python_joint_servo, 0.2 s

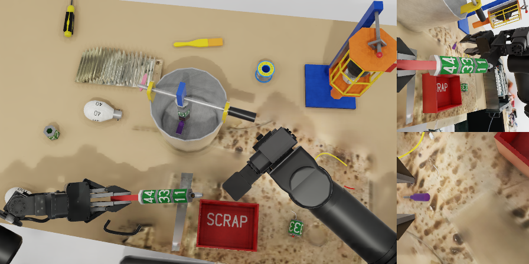R joints -31 -36 54 -107 65 5 92, 412 -158 73, 23 -18 -96, 67 74 3, 41. L joints 33 46 3 -113 14 -17 -56, 261 175 136, 21 -91 -37, -97 -15 -18, 12. Camera 159 1 1087, 27 3 -96, 10 -99 0
right.servo_j([-0.533, -0.635, 0.947, -1.866, 1.133, 0.087, 1.603])
right.gripper.move(0.041)
left.servo_j([0.582, 0.806, 0.053, -1.975, 0.238, -0.292, -0.975])
left.gripper.move(0.012)

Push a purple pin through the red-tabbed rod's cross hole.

right.servo_j([-0.546, -0.622, 0.979, -1.845, 1.186, 0.089, 1.610])
left.gripper.move(0.000)
